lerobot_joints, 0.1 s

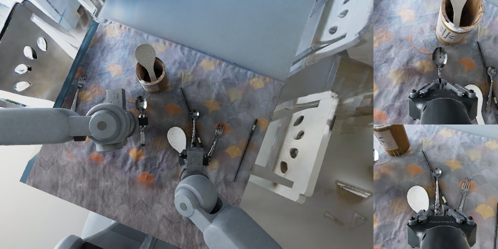R joints 2 41 -71 112 115 -26 53, 453 -127 53, 40 13 -91, 31 -95 0, 20. L joints -1 -55 59 -98 -152 -4 -77, 471 71 68, 19 0 -98, 42 -90 8, 6. Camera 419 -117 893, 12 5 -99, 36 -93 0
{"right_j1.pos": 2.0, "right_j2.pos": 41.4, "right_j3.pos": -70.5, "right_j4.pos": 112.5, "right_j5.pos": 115.3, "right_j6.pos": -26.3, "right_j7.pos": 53.1, "right_grip.pos": 20, "left_j1.pos": -0.7, "left_j2.pos": -55.0, "left_j3.pos": 58.9, "left_j4.pos": -97.8, "left_j5.pos": -152.2, "left_j6.pos": -3.9, "left_j7.pos": -77.3, "left_grip.pos": 6}

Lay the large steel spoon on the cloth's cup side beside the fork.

{"right_j1.pos": 2.1, "right_j2.pos": 41.5, "right_j3.pos": -70.5, "right_j4.pos": 112.2, "right_j5.pos": 115.5, "right_j6.pos": -26.4, "right_j7.pos": 53.0, "right_grip.pos": 20, "left_j1.pos": -1.1, "left_j2.pos": -45.0, "left_j3.pos": 59.4, "left_j4.pos": -101.2, "left_j5.pos": -151.4, "left_j6.pos": 8.4, "left_j7.pos": -72.2, "left_grip.pos": 0}
